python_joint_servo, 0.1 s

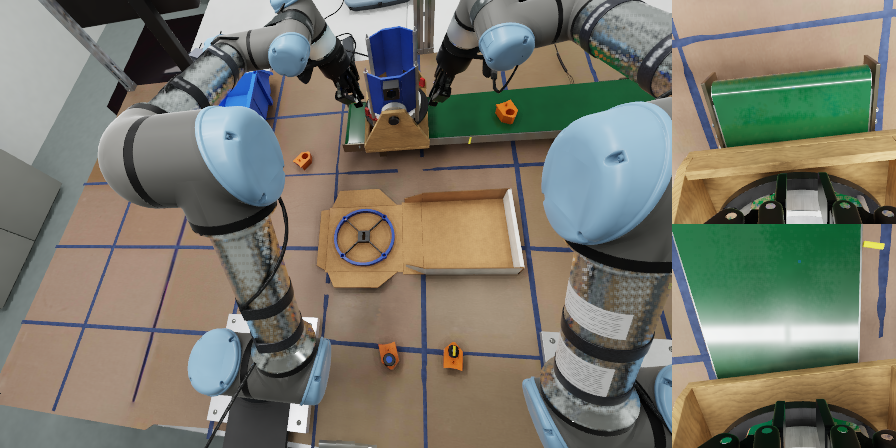R joints 101 -59 78 -116 -74 108, 668 -36 160, 3 31 -95, -100 9 0, 24. L joints -90 -121 -79 -72 72 276, 684 161 160, -3 -30 -95, 100 -9 0, 24. Camera -2 2 859, 40 24 -89, 9 -97 -22
right.servo_j([1.759, -1.028, 1.370, -2.026, -1.287, 1.885])
right.gripper.move(0.024)
left.servo_j([-1.573, -2.109, -1.371, -1.254, 1.262, 4.818])
left.gripper.move(0.024)

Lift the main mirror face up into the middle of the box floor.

right.servo_j([1.761, -1.034, 1.383, -2.042, -1.288, 1.893])
left.servo_j([-1.574, -2.115, -1.369, -1.252, 1.263, 4.820])
